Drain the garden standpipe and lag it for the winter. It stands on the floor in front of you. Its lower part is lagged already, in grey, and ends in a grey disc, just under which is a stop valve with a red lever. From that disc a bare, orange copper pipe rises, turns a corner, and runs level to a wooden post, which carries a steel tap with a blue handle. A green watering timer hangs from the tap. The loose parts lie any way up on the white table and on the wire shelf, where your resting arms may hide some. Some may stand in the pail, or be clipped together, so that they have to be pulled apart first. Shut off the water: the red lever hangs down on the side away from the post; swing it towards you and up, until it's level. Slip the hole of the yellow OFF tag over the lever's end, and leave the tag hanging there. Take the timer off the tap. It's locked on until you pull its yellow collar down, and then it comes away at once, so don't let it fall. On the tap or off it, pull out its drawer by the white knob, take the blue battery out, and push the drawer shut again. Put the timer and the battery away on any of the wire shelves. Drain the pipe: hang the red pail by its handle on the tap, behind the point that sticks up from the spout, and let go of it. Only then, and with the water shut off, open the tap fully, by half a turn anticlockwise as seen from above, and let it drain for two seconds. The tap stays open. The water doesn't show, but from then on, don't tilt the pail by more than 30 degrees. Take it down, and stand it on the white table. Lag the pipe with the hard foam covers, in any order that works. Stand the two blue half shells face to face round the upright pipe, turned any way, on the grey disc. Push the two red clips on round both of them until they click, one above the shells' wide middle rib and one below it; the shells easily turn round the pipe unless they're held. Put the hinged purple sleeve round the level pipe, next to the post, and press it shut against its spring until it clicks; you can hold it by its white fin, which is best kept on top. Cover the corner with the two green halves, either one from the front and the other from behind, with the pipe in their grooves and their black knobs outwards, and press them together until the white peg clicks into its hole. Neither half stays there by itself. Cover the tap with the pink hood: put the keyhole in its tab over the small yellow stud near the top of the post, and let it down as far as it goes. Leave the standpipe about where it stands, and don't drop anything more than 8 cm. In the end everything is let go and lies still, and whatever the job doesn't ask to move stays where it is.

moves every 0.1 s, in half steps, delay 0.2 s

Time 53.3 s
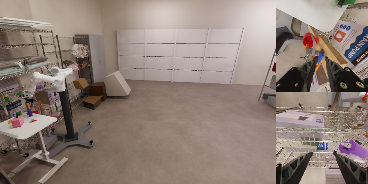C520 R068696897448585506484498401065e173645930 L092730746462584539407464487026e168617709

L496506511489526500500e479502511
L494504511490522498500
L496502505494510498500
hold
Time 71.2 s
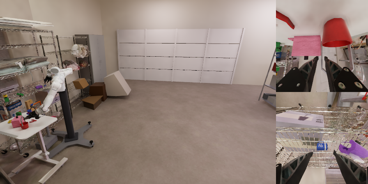C520 R068696897448585506484497401065e173645930 L145731638413539469532497405022e229645701

hold
L509494503
L523490508
L541482515
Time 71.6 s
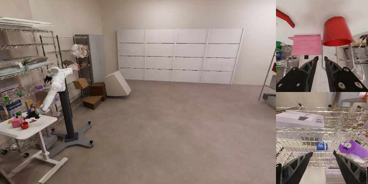C520 R068696897448585506484497401065e173645930 L145730638413539469532497405022e231644702

L552476521
L537478539504500495500
L515482557507500492500
L490486567509500488500
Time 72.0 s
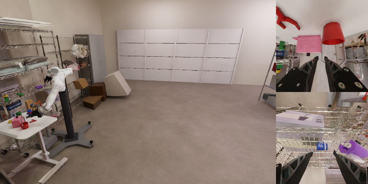C520 R068696897448585506484497401065e173645930 L154726642414541469533497406022e237640706

L480492567508500484500
L469492567507502486500e505464515
L466498564508502484500e499468508
L462504563507502481540
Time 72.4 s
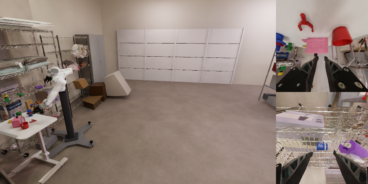C520 R068696897448585506484497401065e173645930 L151724655419551471533499406022e242633711

L460500562506502483540
L458502561506504483540
L457502559507504481527
L455502558507504481514
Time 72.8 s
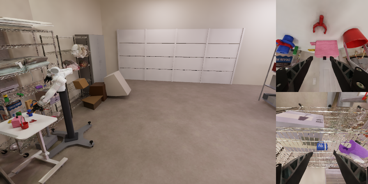C520 R068696897448585506484497401065e173645930 L144725667427563475532499405067e242630711

L453502559504504482500
L455504560505504481500
L454502562508506479500
L453500558506508479500e465518472
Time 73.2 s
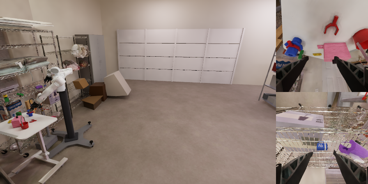C520 R068696897448585506484497401065e173645930 L136726678438575479531498405081e239632709

L453498558506510479500e459524468
L456502561506512477500
L455504558506512477500
L471500532504506489500
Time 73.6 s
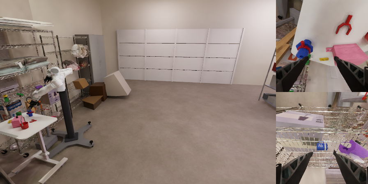C520 R068696897448585506484497401065e173645930 L129727689449585485526498403081e233636704

L476502525504506489500
L479510529502508482500
L471506534504510484500
L483502517503504492500
